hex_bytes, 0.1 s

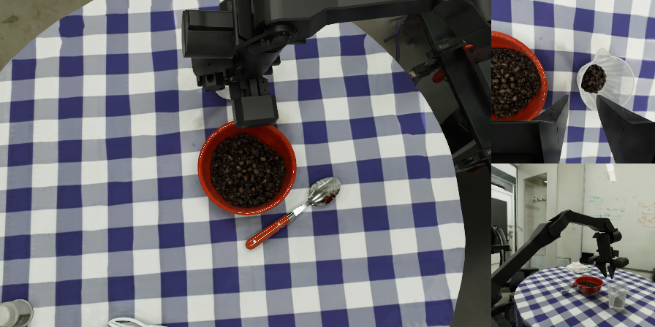R -13 776 325, -21 97 8, -14 -11 98, 30. Camera 903, 0 97 23, 100 0 0

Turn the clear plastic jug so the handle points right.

80780287D800800800A82
